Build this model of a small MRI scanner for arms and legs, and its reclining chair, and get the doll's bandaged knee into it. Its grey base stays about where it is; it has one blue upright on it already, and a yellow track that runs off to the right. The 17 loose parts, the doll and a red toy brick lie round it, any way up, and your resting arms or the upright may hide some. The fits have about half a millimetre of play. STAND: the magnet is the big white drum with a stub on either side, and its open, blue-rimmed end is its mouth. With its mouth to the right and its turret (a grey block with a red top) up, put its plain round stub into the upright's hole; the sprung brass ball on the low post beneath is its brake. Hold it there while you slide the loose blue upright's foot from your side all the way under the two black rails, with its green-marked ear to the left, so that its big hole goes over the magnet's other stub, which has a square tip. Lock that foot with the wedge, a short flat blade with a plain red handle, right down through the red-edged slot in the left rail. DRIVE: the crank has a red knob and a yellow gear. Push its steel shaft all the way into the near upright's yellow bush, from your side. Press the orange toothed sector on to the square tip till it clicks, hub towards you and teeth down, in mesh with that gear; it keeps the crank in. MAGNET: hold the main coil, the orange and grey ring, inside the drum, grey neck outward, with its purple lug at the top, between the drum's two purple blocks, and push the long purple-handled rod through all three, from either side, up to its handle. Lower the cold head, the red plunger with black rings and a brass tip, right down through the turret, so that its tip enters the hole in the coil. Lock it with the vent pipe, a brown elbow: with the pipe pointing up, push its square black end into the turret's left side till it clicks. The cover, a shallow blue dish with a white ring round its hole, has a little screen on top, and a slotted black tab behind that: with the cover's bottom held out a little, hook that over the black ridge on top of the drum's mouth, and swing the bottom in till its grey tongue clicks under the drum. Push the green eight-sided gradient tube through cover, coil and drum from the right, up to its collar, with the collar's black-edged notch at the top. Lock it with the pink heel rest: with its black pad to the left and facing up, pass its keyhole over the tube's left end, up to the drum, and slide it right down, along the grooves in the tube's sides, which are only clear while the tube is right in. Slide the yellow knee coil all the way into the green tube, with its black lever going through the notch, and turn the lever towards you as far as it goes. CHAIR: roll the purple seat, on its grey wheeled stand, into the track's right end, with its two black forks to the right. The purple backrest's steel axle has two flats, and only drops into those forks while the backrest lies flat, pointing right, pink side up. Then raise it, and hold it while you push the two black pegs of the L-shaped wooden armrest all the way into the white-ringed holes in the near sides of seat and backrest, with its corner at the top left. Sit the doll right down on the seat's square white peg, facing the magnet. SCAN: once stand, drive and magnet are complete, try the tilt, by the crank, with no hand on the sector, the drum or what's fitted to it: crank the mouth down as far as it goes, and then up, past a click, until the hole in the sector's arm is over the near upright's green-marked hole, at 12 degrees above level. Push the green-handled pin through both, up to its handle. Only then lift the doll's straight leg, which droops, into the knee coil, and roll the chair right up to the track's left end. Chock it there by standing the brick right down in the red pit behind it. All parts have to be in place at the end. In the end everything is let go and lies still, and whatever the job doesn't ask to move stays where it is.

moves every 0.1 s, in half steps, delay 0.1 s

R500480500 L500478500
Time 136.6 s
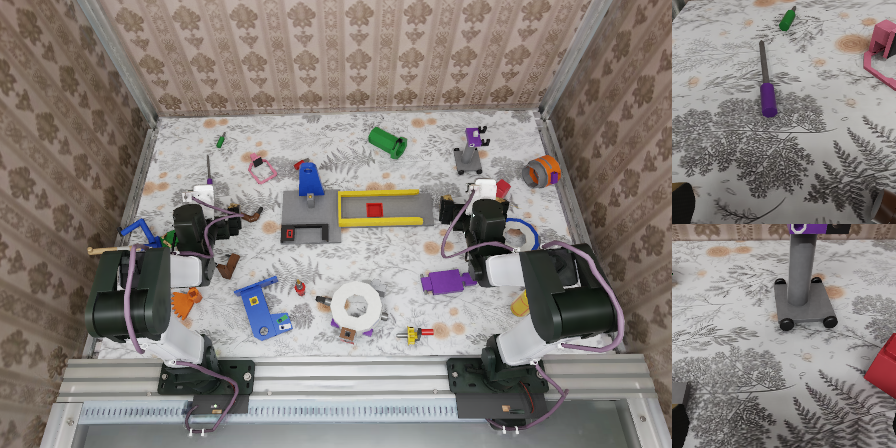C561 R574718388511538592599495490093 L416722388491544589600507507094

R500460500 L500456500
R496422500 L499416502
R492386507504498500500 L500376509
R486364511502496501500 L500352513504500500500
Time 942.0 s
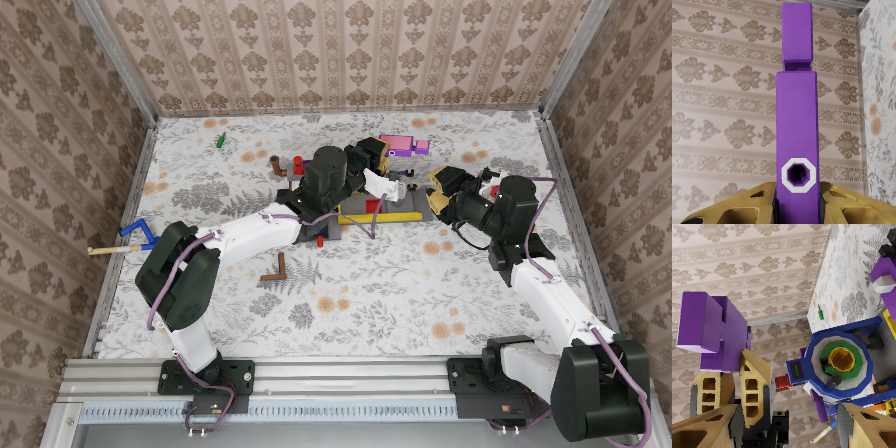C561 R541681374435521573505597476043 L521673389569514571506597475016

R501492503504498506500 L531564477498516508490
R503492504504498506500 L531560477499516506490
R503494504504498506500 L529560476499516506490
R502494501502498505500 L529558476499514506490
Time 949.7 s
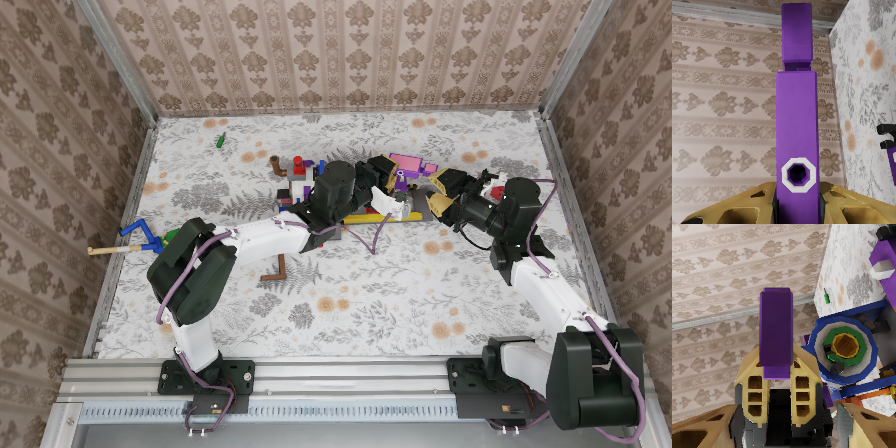C561 R541683373429518568501597475043 L526683385573518565498597475016

R482486529503504504500
R485482533505504504500
R486478535506506505500
R485474537507506503500
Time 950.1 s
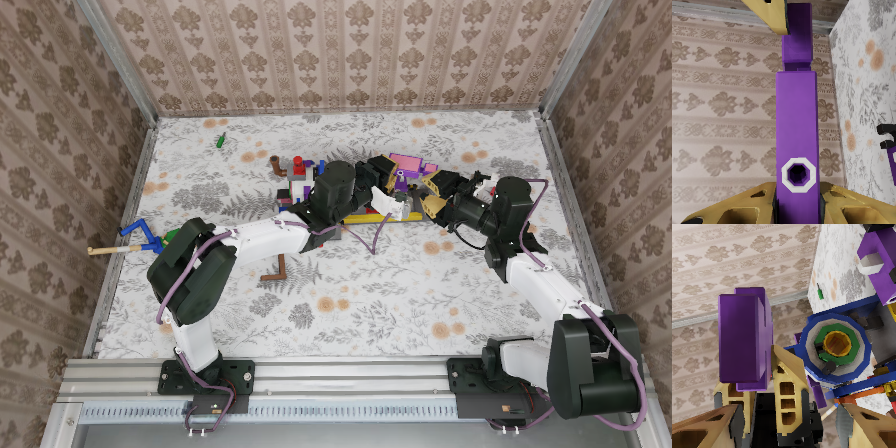C561 R538686374428520566502596472043 L526683385573518565498597475016

R483470536509506504500
R485466537509506504500
R485470537509506504500
R485470537509506504500
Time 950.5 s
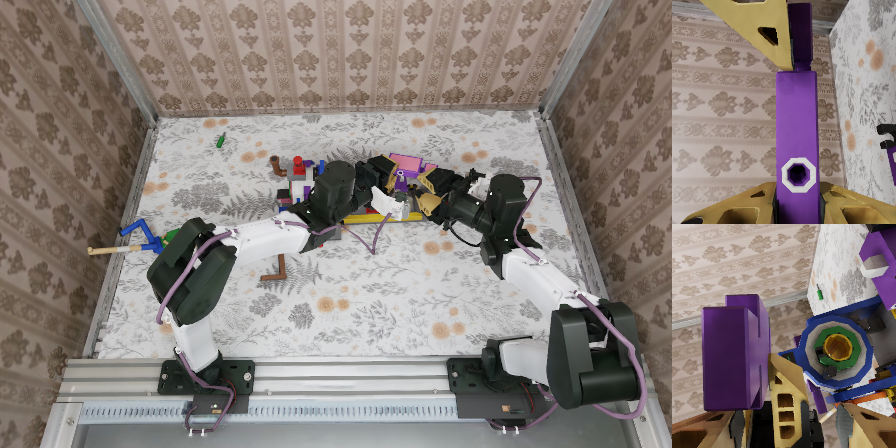C561 R536686376428520566501596472043 L526683385573518566498597475016

R482472538509506504500
R482472538509506504500
R485472533509506504500 L506500496
R485472533509506504500 L508498493
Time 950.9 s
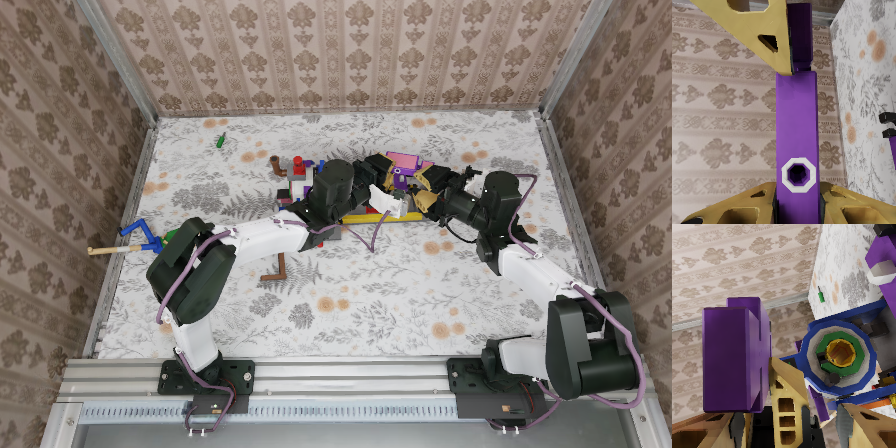C561 R535687378428520566501596472043 L524683387571519567499597475016

R482472533507506503500 L511498490499506497490
R483472532507504503500 L511498490499506497490
R484472528507504503500 L513498486499508497490
R488472525507504503500 L516498485499510497490
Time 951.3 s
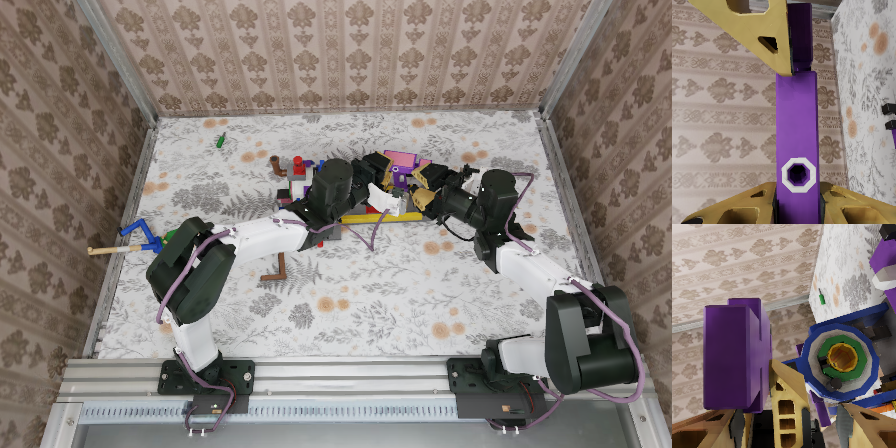C561 R534687379428520567501596473043 L523683388570519569499597475016

R488472525507504503500 L516498485499510497490
R488472525507504503500 L516498485499508497490
R488472525507504503500 L516498485499508497490
R490472522507504503500 L517498484501510498490
R494474517509504504500 L520498481501512498490
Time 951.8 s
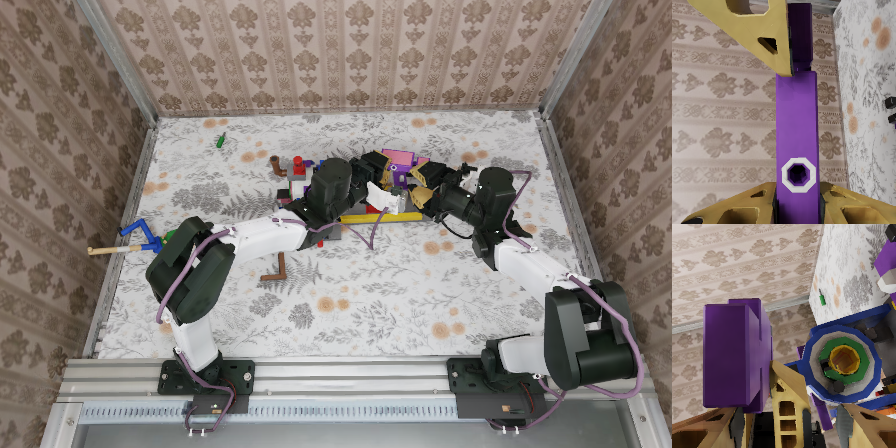C561 R533687380428520567501596472043 L522683389569519570500597475016

R496474514509504504500 L522500477500512500490
R496474514509504504500 L522500477500512500490
R496476514510504502500 L522500477500512500490
R496476514510504502500 L522500477500512500490
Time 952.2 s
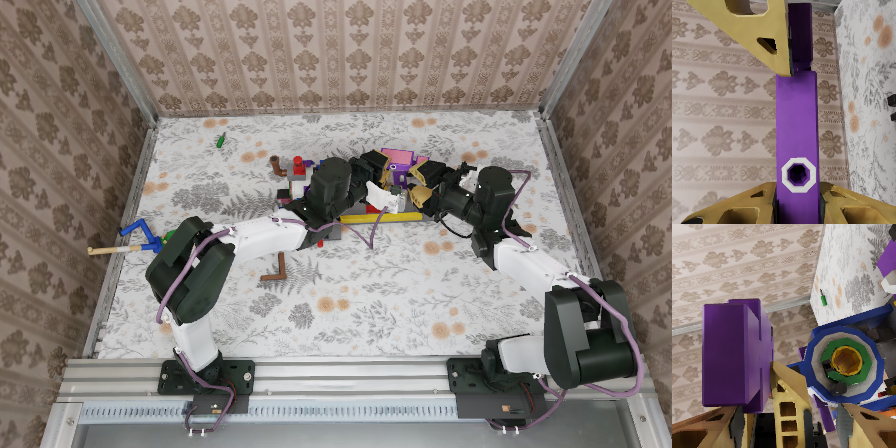C561 R533686381429520567501596472043 L522683389569518570500597475016

R496476514510502502500 L525500476500512500490
R497476512510502502500 L525500476500514500490
R497476512510502502500 L525500476500514500490
R497476512508502502500 L525500476500514500490
R497476512508502502500 L525500476500514500490
R497476512508502502500 L525500476500514500490
R515472496508502502500 L525500476500514500490
R529470485508504502500 L525500476500514500490
R541468475508504502500 L525500476500514500490
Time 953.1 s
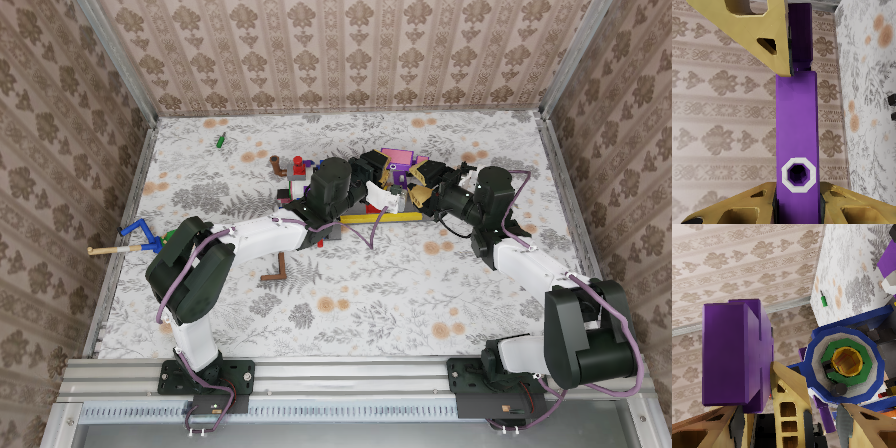C561 R533686381429520568501596472043 L522683389569518570500597475016

R535474472508502502500 L520500481500510500490
R529496467 L493502510
R523516465494496499500 L461504546501478503490
R523516466494496499500 L458506551501476503490
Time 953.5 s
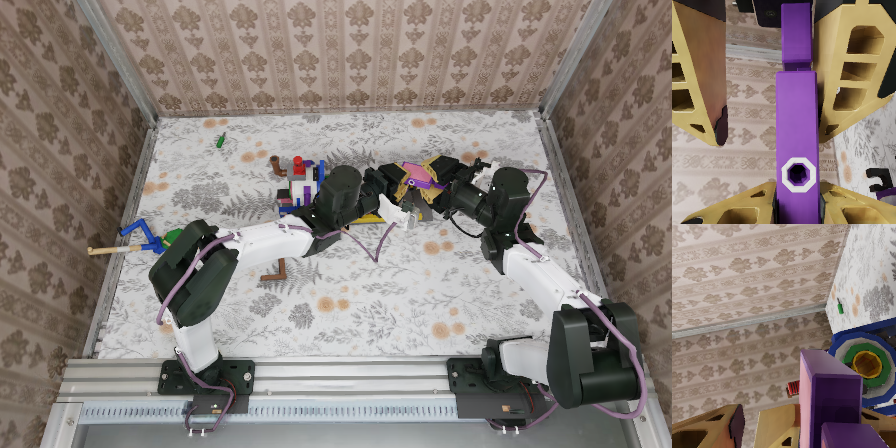C561 R538679379431515571499598478043 L531682379580517557497597474016

R521518466494496499500 L461506546501478503490
R515520467494494499500 L471506533501480503490
R515524467492494498500 L483506521501486503490
R515524467492494498500 L490506511501490503490
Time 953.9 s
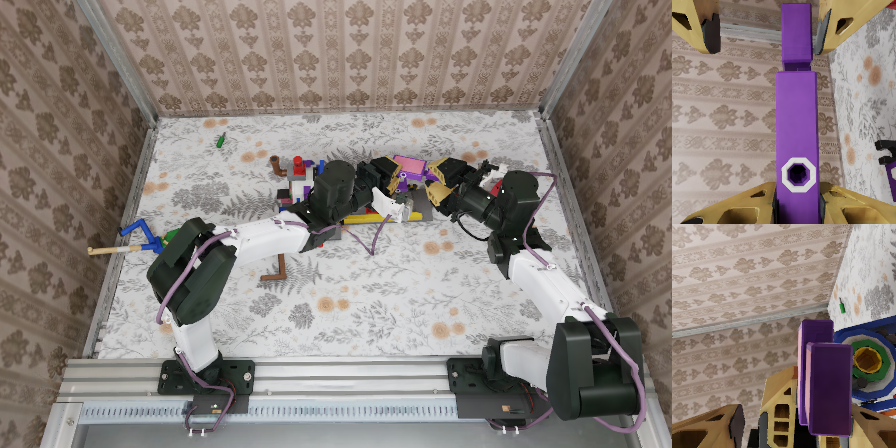C561 R541678377431514571498598479043 L527682384577517562499597475016

R515524469493496497500 L495504506499494502490
R508524473493496497500 L496504503
R504526478492496498500 L500504500
R505528480492496498500 L501504498
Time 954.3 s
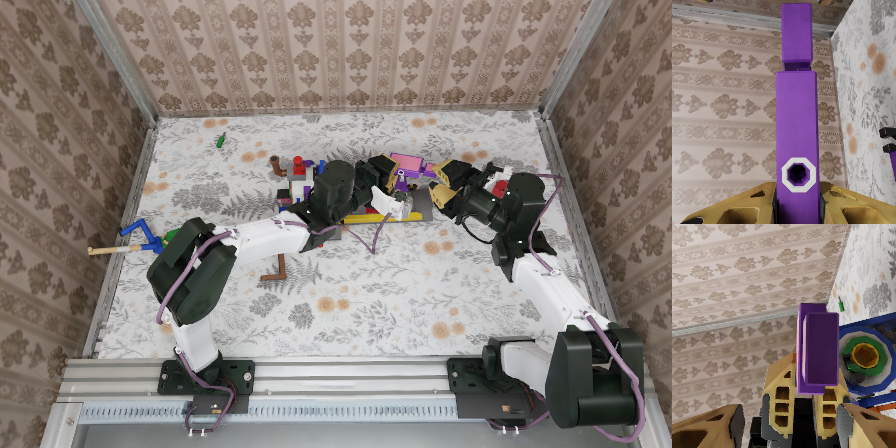C561 R542678375431514571498598479043 L526682385574517565499597475016

R504528482492496498500 L502504496
R504526482494496499500 L504504497
R502520486494496499500 L504502497
R502510490 L501502498
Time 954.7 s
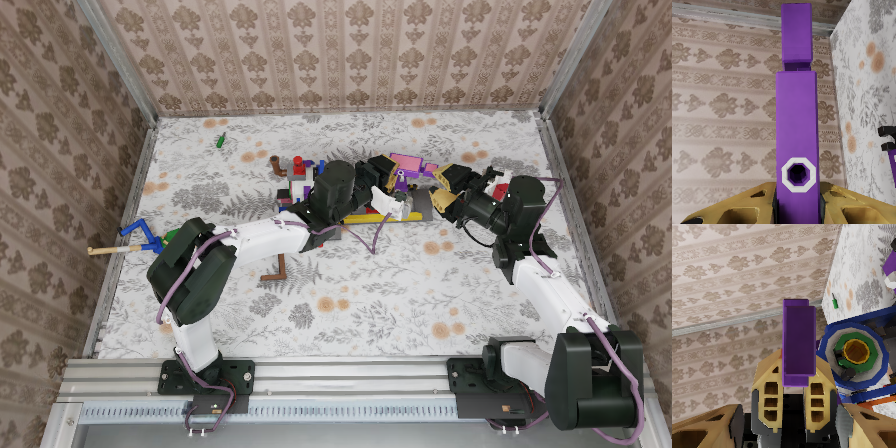C561 R543680374430516570499597476043 L526683385574518565499597475016

R500502496
hold
hold
hold
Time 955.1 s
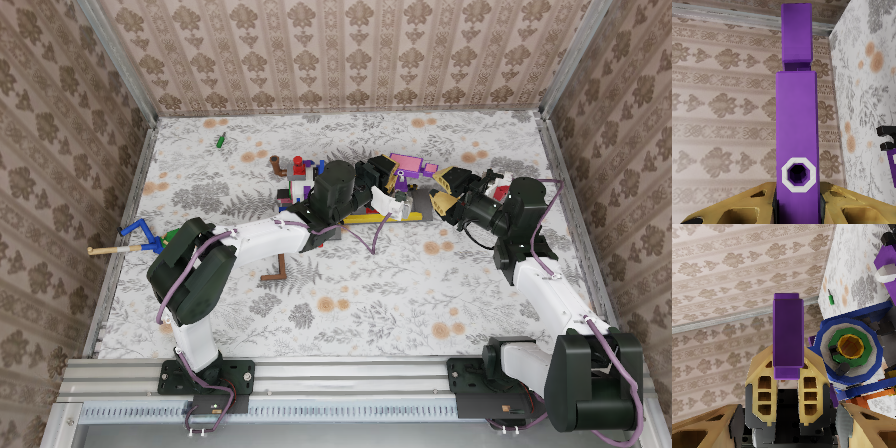C561 R543681373429517569499597475043 L526683385574518565499597475016

R491502505
R484502510
R480504515
R479504521
R484502528
R487496532503506499500
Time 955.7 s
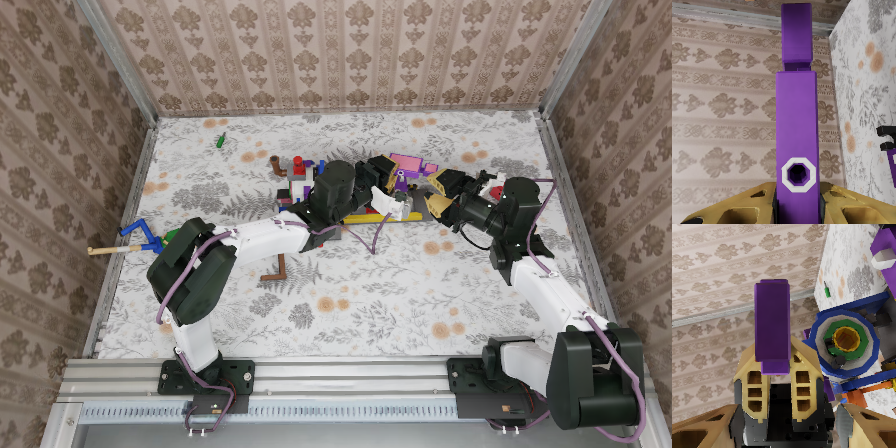C561 R540683372427518566500596473043 L526683385574518565499597475016

R488488534504508500500
R488482534506508501500
R487476536510508502500
R488470539510508502500
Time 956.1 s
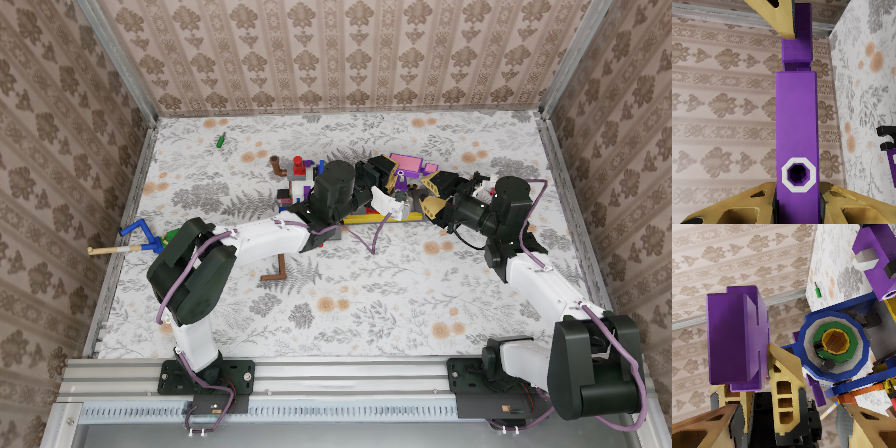C561 R538686374428521566501596470043 L526683385574518565499597475016

R487468541512508503500
R487466541512506503500
R486468538510506502500
R486468538509506504500
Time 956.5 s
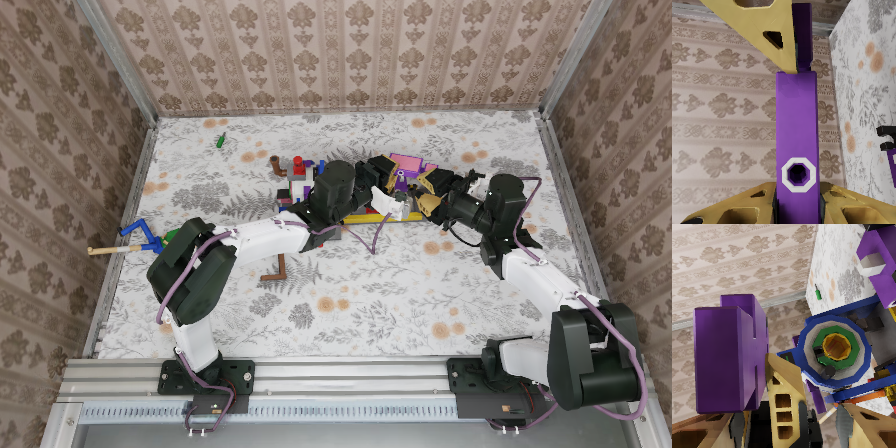C561 R536687376428521566502596471043 L526683385574518565499597475016

R484468539509508504500
R484470539509508504500
R482470538509506504500 L505500494
R482472538509506504500 L509500491
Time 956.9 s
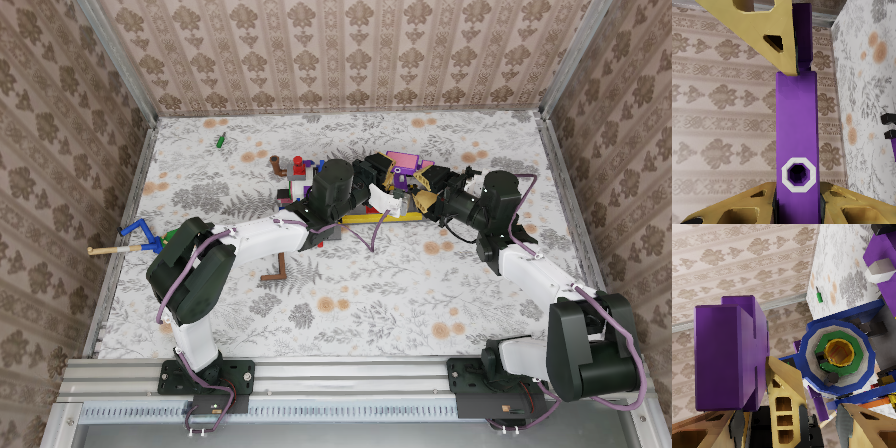C561 R534687378428521566502596471043 L524683387572518567499597475016

R484472534509506504500 L512500488
R488470530509506504500 L514500485500508500490
R490470526509504504500 L517498484501510498490
R490470526509504504500 L517498484501510498490
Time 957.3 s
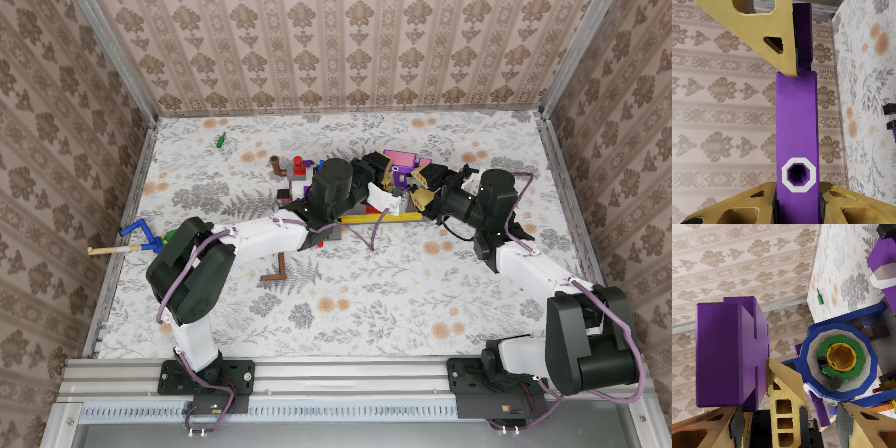C561 R534687379429521567502596472043 L523683388570518569499597475016

R490470526509504504500 L517498484501510498490
R490470526509504504500 L516498485501508498490
R492470523509506504500 L517498484501510498490
R496470518509506504500 L521498479501512498490
R498472514510504502500 L522500477500512500490
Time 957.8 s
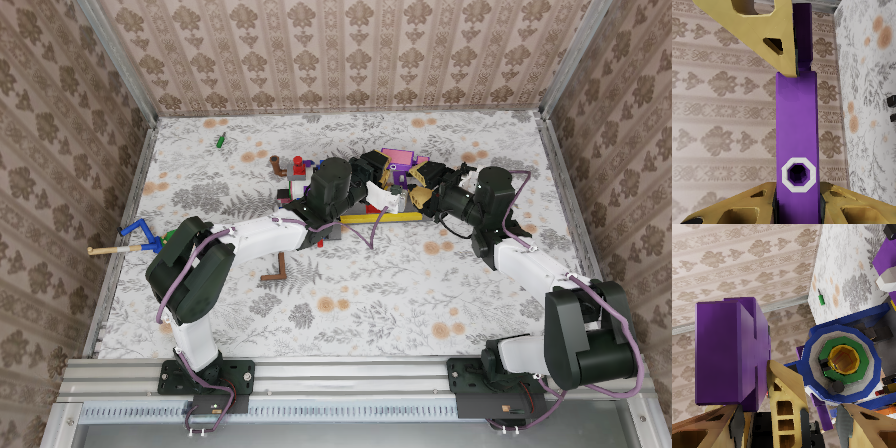C561 R533687380429521567501596471043 L522683389569518570500597475016

R498472514510504502500 L522500477500512500490
R498472514510504502500 L522500477500512500490
R498472514508504502500 L522500477500512500490
R498472514510504502500 L522500477500512500490
R498472514510504502500 L522500477500512500490
R498472514508504502500 L522500477500512500490
R498472514508504502500 L523500475500514500490
R498472514508504502500 L522500477500512500490
R498472514508504502500 L523500475502514501490
R498474514508504502500 L523500475502514501490
R498474513508504502500 L523502475502514501490
R498474513508504502500 L523502475502514501490
R498474513508504502500 L523502475500514500490
R498474513508504502500 L523502475502514501490
R498474513508504502500 L523502475502514501490
R498474513508504502500 L523502475500514500490
R498474513508504502500 L523502475500514500490
R498474513508504502500 L523502475502514501490
R516470499508504502500 L523502475502514501490
R531468486508504502500 L523502475502514501490
R542466476508504502500 L523502475502514501490
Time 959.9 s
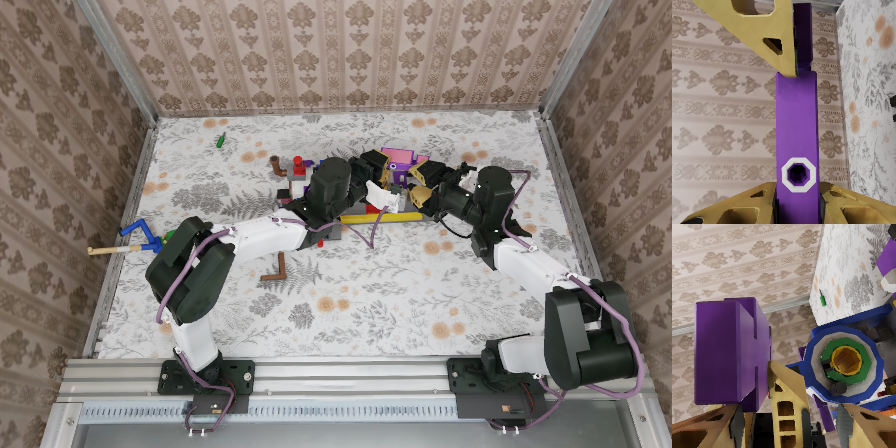C561 R533686381429520567501596472043 L522683389569518570501597475016

R537474473506502501500 L518504480501510503490
R529496467 L496504505
R521516466492496498500 L461504546501480503490
R521518466494496499500 L456506550500476504490
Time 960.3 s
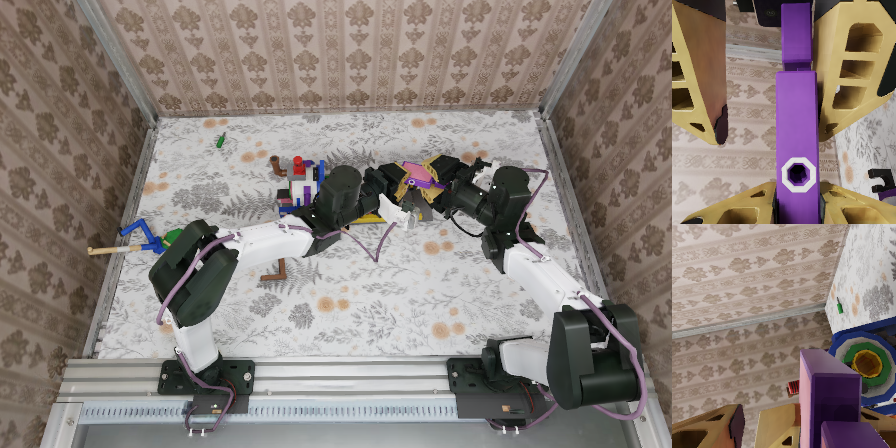C561 R538679379431515571499597478043 L531682379580517557498597475016

R519518465494496499500 L461506546500478504490
R518522467492496498500 L472506531500482504490
R517524468492496498500 L485506517499486502490
R517524468492496498500 L490506511499490502490
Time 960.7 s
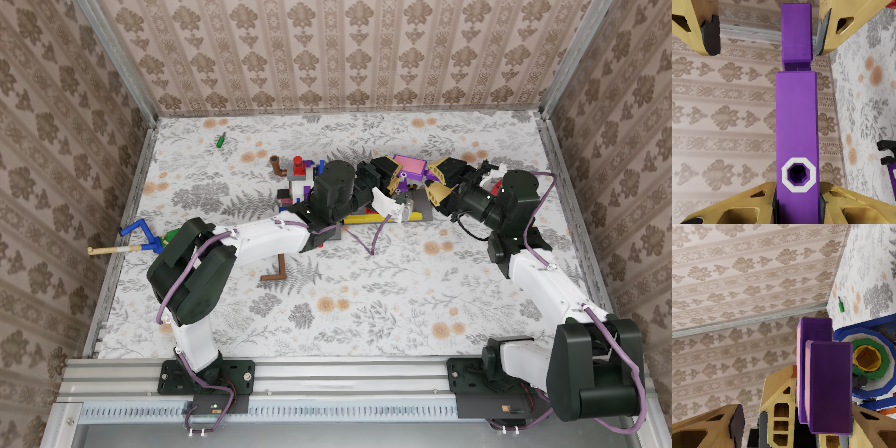C561 R541678377431514571498598478043 L527682384577517562499597475016

R516526470492496498500 L494506508499492502490
R510524474493496497500 L496504503
R506524478493496497500
R503526479492496498500 L501502498
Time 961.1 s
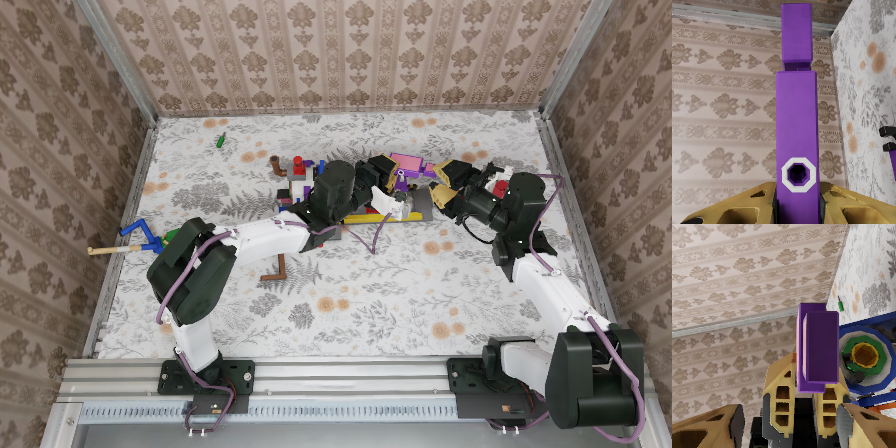C561 R542678375431515571498598478043 L526683385574518565499597475016

R504524482492496498500 L504502497
R504524482492496498500 L504500497
R504524482494498499500
R504520486495498497500
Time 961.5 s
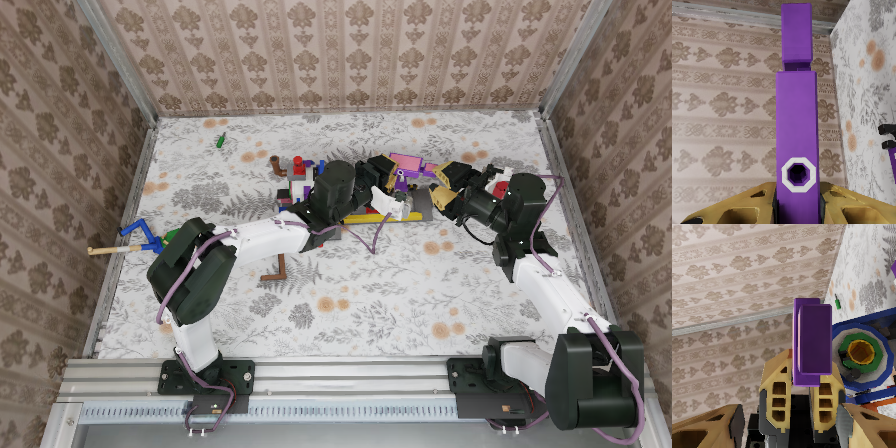C561 R542679374430516570499597477043 L526683385574518565499597475016

R502514490
R502504496
hold
hold
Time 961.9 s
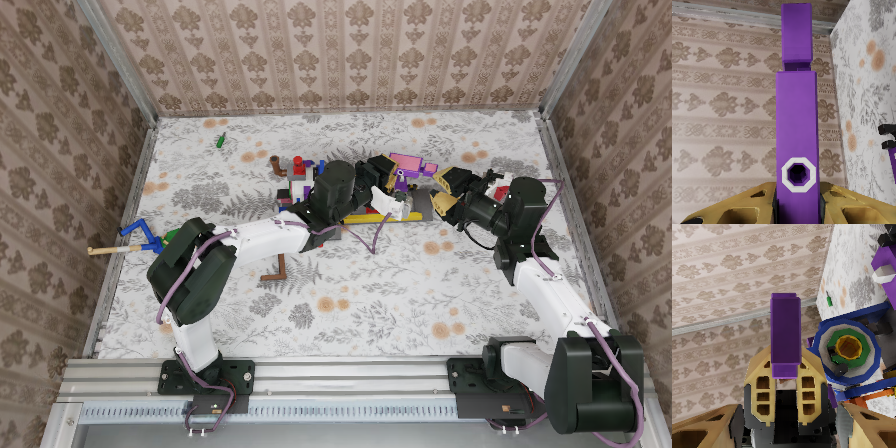C561 R543681373430518569500597475043 L526683385574518565499597475016

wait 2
R493500506
R487500509
R482502516502500501500
R479502521
R481502526
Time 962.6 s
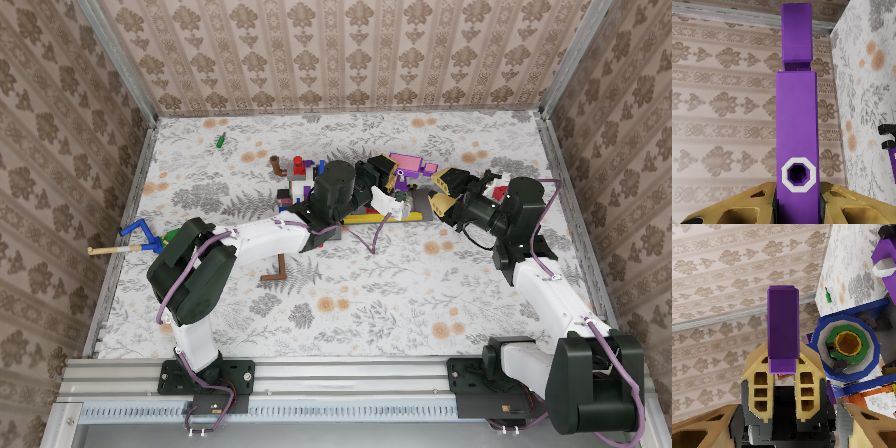C561 R541681372429518568500597474043 L526683385574518565498597475016

R484496530
R486490533505504503500
R486486533505506503500
R489480532507506503500
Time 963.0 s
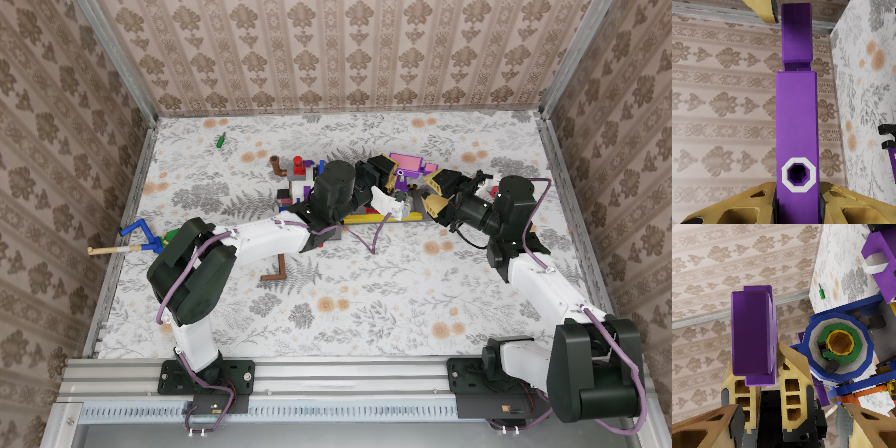C561 R539685374428520566501596472043 L526683385574518565498597475016

R487474532509506504500
R488472534509506504500
R488472534509506504500
R491470529509506504500
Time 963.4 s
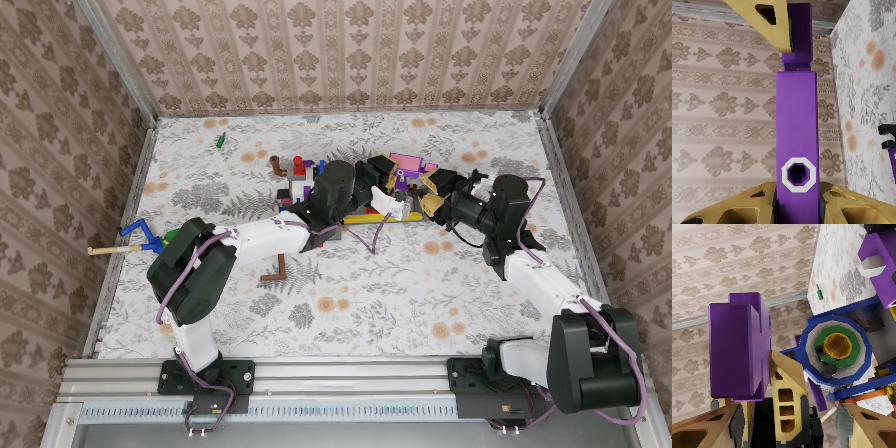C561 R537686375428520566501596472043 L526683385574518565498597475016

R494470526509506504500
R495470524507506503500
R495472524507506503500
R496472522507506503500
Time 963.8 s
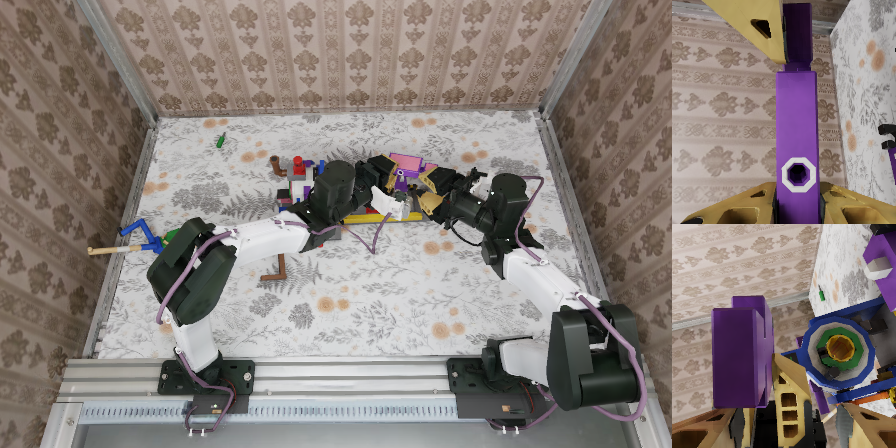C561 R537685376428520566501596473043 L526683385574518565499597475016

R498478519505504503500
R501486512
R499494506
hold
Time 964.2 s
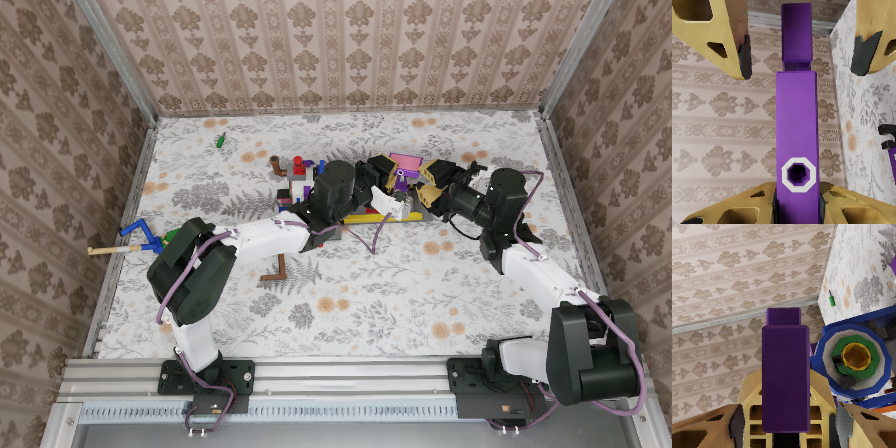C561 R536682379429517568499597475043 L526683385574518565499597475016

hold
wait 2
R499502502
R497502505
R496502509
